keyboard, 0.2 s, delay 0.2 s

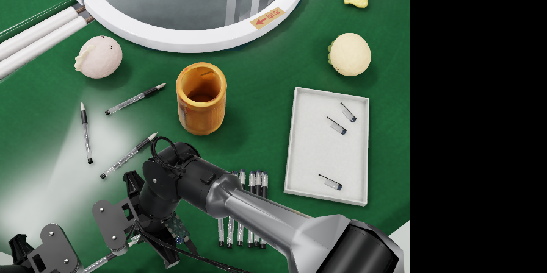R -92 779 212, -28 95 -15, 47 0 -88, 12. L -208 778 136, 33 92 22, -56 0 83, 5. Camera 850, 2 89 45, 100 -2 0

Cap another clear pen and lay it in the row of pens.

R> a5 s2 q2 x12 L> d4 r1 w3 x5
